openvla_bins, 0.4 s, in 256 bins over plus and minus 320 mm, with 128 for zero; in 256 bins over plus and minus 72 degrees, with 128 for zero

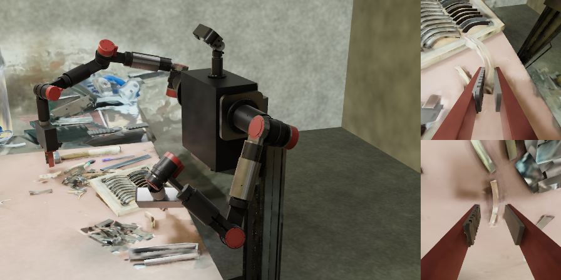R -632 87 1945, 1 94 35, 54 29 -79, 31. L -151 216 1608, 1 35 94, 100 -1 -1, 10. Base. Head -9 49. Camera 814, 0 -94 -34

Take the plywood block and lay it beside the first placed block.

129 136 128 127 129 128 102 128 136 131 129 128 129 0 128 128 128 128 128
